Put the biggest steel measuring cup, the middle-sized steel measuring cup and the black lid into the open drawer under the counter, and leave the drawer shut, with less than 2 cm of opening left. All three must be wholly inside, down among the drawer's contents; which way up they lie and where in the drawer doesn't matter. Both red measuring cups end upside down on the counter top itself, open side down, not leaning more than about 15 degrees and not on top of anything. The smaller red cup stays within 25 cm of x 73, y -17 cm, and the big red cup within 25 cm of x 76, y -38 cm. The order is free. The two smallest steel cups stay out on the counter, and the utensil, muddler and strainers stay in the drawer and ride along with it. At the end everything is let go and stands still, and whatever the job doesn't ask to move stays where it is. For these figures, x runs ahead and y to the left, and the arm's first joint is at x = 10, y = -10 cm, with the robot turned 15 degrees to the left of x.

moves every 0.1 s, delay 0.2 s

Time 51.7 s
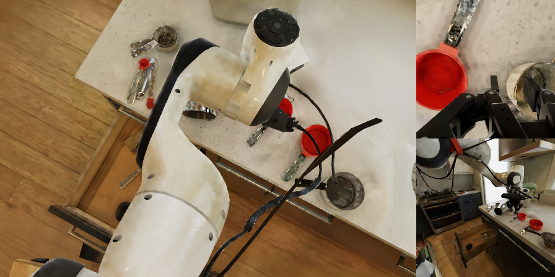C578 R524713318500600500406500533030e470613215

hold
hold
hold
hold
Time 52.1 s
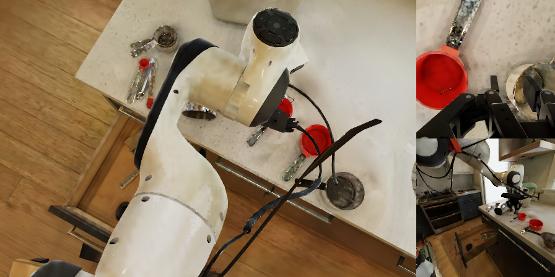C578 R524712317500600500406500533030e469613215

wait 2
R500500501500500500470
R500500501500500500470
R500500501500500500472
R500500501500500500481
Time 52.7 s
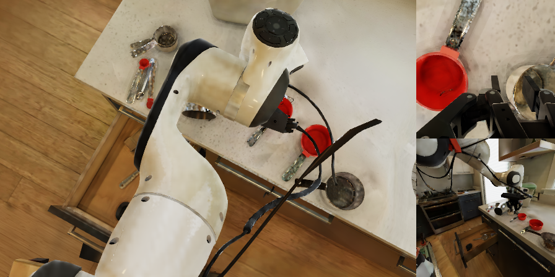C578 R524713317500600499406500533023e469613215

R500500501500500500491
R500500501500500500493
R500500501500500500493
R500500501500500500493
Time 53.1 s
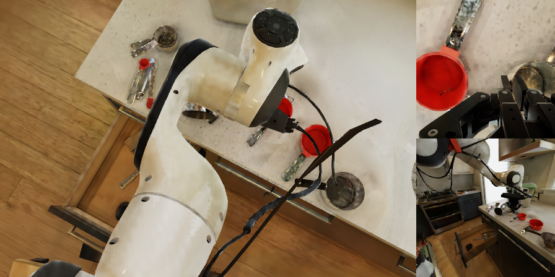C578 R524713317500600499406500533007e469613215

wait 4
R501500500500498500493
R502499499500496500493
R504498496500491500493
R505497494500487501493
R507495491500484501493
R507493490500483501493
R506478489500486501493
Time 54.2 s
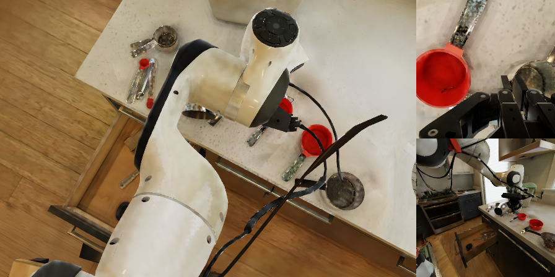C578 R525713316501600499404501527007e469612215

R503464488500490501493
R500458488500493502493
R498456488499495502493
R496466490499496503493
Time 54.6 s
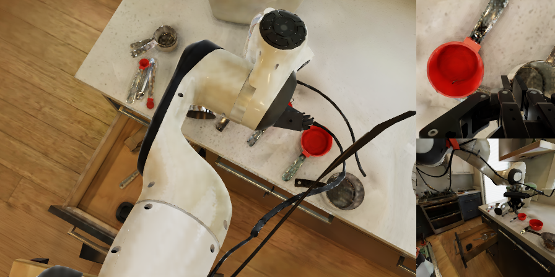C578 R527708315502600500402502517007e469611213

R496477493499496503493
R495488495499497504493
R496495496499497504493
R496497497499497504493
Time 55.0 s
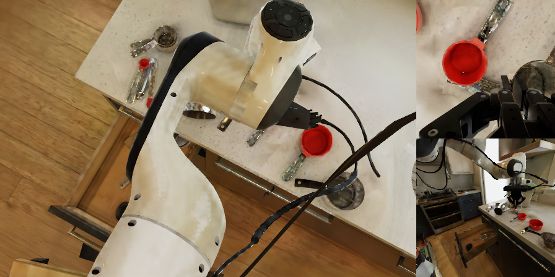C578 R528699313503600500401503516007e467608210

R497497497500497504493
R497497497500497504493
R497497497500497504493
R497497498500498504493
R498497499
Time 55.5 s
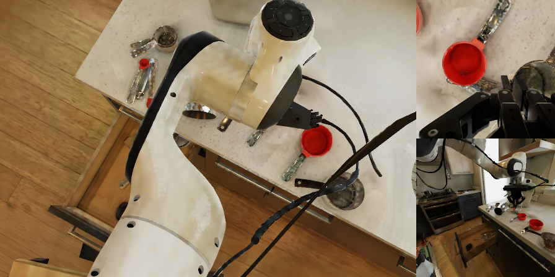C578 R527698313503600500401503515007e467607210

R498498500
hold
hold
hold
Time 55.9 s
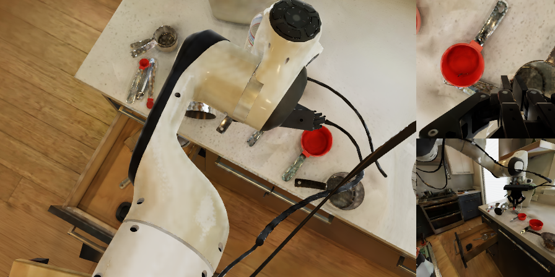C578 R527697312500600500401500513007e468607209

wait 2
R498499493
R496498486
R488493466
R481488446
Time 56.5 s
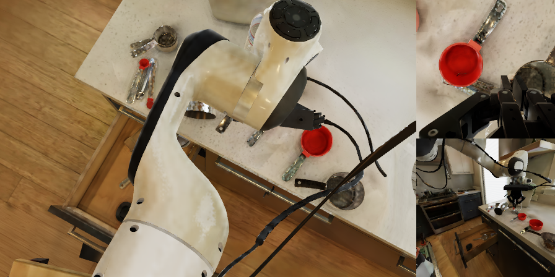C578 R526697312499600500401499513007e467607209

R470488429
R462489419
R450505421501500496493
R442519426501500496493
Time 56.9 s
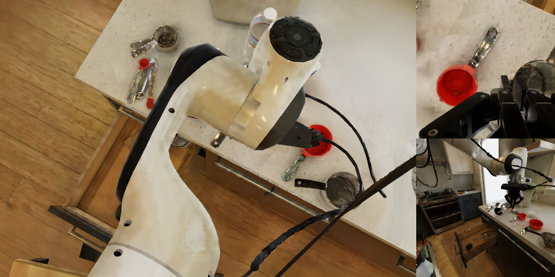C578 R522695301497600499401497513007e463601202

R433536434501500496493
R430547441502500496493
R429553451502501496493
R430554459503501496493
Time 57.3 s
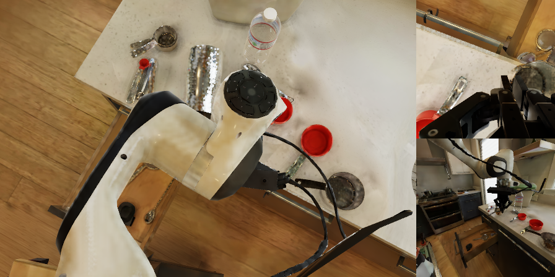C578 R506700284496600497401497512007e449591190

R430555473503502496493
R430555484503503495493
R430556495502504495493
R430556502502504496493
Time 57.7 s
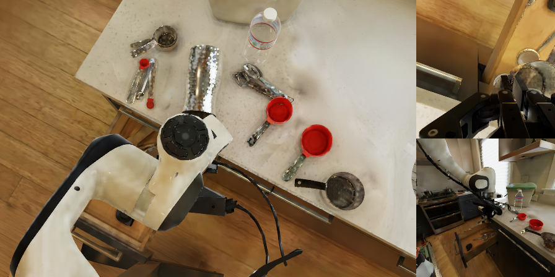C578 R485716274496600497401497510007e441589185

R432559507502503497493
R433562510502502497493
R433564512502502498493
R431566513503502499493
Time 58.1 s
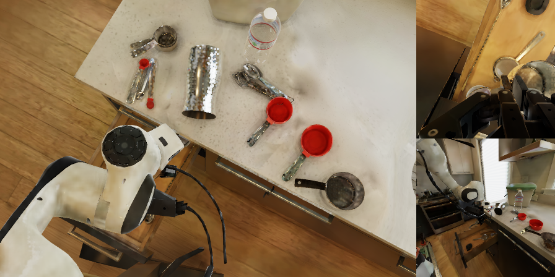C578 R463732274499600497401499511007e440590190

R435569513503503500493
R441572512502503501493
R457575511502503501493
R471578511502502501493
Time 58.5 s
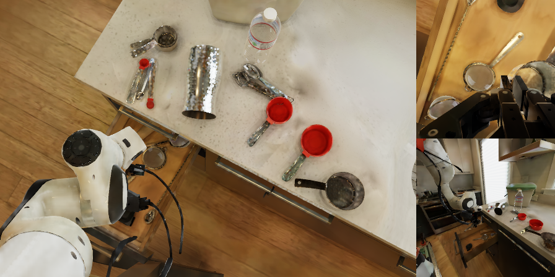C578 R443750277501600498401501511007e445597204

R485574509
R493568507
R497555507
R497543507
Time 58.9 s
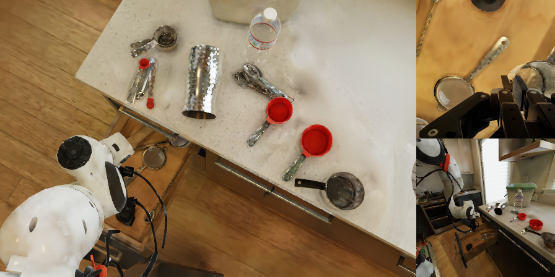C578 R434770278500600498401501512007e446608221

R497531506
R496522505
R496516504
R496512503
